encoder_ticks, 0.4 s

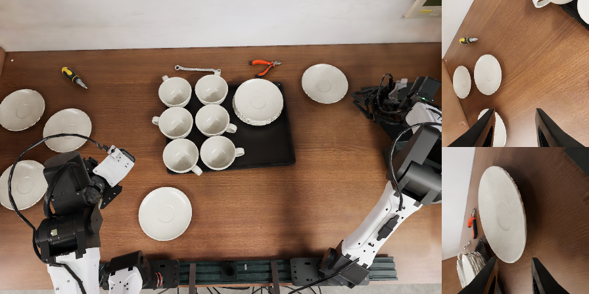R joints -31 134 96 -27 -50 27, 506 -401 63, 62 51 -59, -41 -43 -80, 29. L joints 13 48 52 -52 0 58, 237 309 240, 64 17 -75, -49 -66 -57, 36. Camera 31 24 920, 35 1 -94, -2 -100 -1
1695,3578,3137,1746,1476,2360,29,2200,2590,2642,1451,2044,2708,36

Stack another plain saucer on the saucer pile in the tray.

1712,3612,3149,1779,1478,2413,28,2200,2590,2642,1451,2044,2708,36
